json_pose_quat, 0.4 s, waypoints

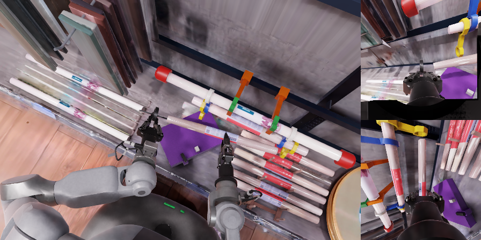R 484 -44 234, 85 36 -38, -38 -7 -92, 30. L 452 229 204, 79 33 -51, 22 -94 -27, 12. Camera 181 -19 1291, 26 13 -96, 45 -89 0
{"right": {"position": [0.484, -0.044, 0.234], "rotation": [0.476, -0.671, 0.490, -0.289], "gripper": 0.030}, "left": {"position": [0.452, 0.229, 0.204], "rotation": [0.172, -0.868, -0.034, -0.464], "gripper": 0.012}}

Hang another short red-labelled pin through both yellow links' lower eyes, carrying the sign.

{"right": {"position": [0.486, -0.045, 0.237], "rotation": [0.478, -0.670, 0.488, -0.292], "gripper": 0.018}, "left": {"position": [0.454, 0.216, 0.204], "rotation": [0.173, -0.868, -0.030, -0.465], "gripper": 0.000}}
